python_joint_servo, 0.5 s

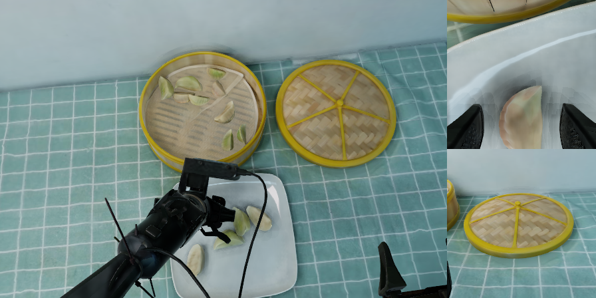R joints -1 -1 3 -9 16 10, 181 -295 168, 97 -2 -22, -2 -100 -1, 99. L joints -41 113 -69 7 31 -30, 325 28 30, 28 -11 -95, -31 -95 2, 48. Camera 149 8 773, 36 -5 -93, -14 -99 0
right.servo_j([-0.018, -0.021, 0.051, -0.160, 0.271, 0.177])
right.gripper.move(0.099)
left.servo_j([-0.720, 1.975, -1.199, 0.123, 0.544, -0.519])
left.gripper.move(0.048)

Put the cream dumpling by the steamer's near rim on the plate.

left.servo_j([-0.725, 1.902, -1.263, 0.030, 0.737, -0.153])
